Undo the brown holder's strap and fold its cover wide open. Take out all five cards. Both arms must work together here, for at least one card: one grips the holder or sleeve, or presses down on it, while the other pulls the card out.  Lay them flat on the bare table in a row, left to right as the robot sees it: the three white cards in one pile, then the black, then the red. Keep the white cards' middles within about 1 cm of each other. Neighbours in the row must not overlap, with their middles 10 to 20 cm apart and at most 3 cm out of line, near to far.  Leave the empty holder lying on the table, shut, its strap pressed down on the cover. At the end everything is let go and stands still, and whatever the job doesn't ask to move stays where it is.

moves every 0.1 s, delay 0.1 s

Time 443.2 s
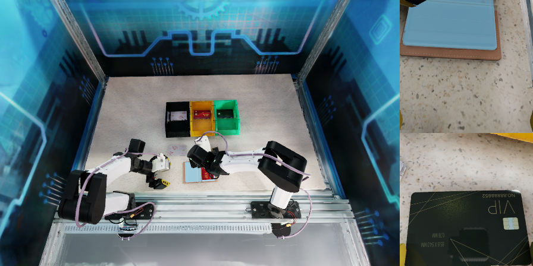C560 R503730355486576563597500523084 L467729328576565497505490401089

R502500511507524501500 L509477515509502491500
R499501511507523501500 L509477515509502491500
R500502510507518500500 L509477515509502491500
R502503508507513500500 L508480513508502492500
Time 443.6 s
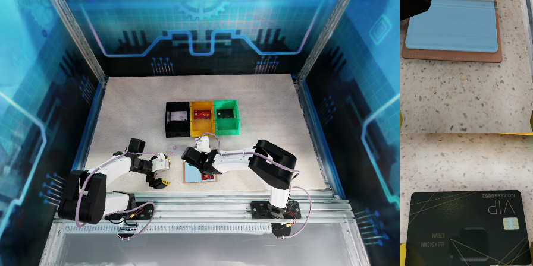C560 R503732356495576565600500507084 L468726330578563499504493400089

R502501508507509499500 L506485508506501494500
R500499508507506499500 L504492504504501496500
R499497508507505499500 L503495503503501497500
R498497507506505499500 L502496503503501498500
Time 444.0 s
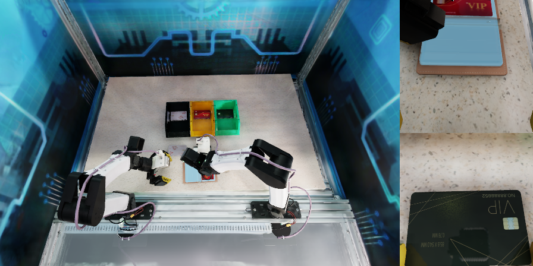C560 R503733357497576565600501504084 L469724331580561499503495400089

R498497507506505499500 L502496503503500498500
R498497507506505499500 L502496503503500498500
R498497507506504499500 L502497503503500498500
R498497507506504498500 L502497503
